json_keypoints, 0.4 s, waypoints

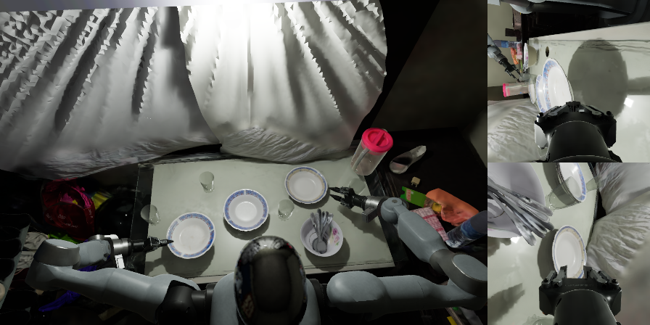R 496 -363 119, 59 59 -54, 53 21 82, 34. L 304 359 81, 25 -82 -52, -15 50 -85, 3. Camera -107 46 1352, 54 -1 -84, -4 -100 -1
{"right": {"points": [424.4, -433.8, 184.4, 481.2, -368.3, 97.1, 510.2, -356.7, 141.5]}, "left": {"points": [274.0, 457.5, 143.1, 302.1, 365.0, 71.0, 305.5, 353.7, 90.5]}}

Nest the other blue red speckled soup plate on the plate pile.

{"right": {"points": [408.9, -449.0, 140.3, 469.4, -387.9, 52.1, 490.3, -366.7, 98.3]}, "left": {"points": [275.5, 457.2, 143.9, 304.2, 363.8, 73.5, 307.1, 353.9, 90.7]}}
